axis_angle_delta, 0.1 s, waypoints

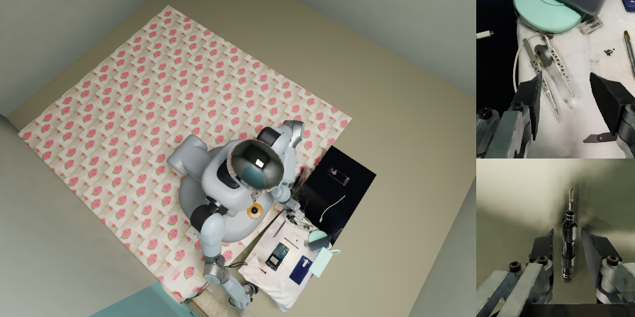R 391 -332 16, 18 31 -93, -95 -21 -25, 25. L 358 117 327, 65 -6 -76, -10 -99 -1, 41. Camera 138 -197 1836, -20 25 -95, 79 61 0

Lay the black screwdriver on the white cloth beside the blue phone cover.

right position: 0.0 0.0 -0.2; rotation: 0.60 0.07 -0.79 0.8; gripper: 2.4
left position: 0.0 0.0 0.0; rotation: 0.90 -0.06 0.44 0.2; gripper: 4.2
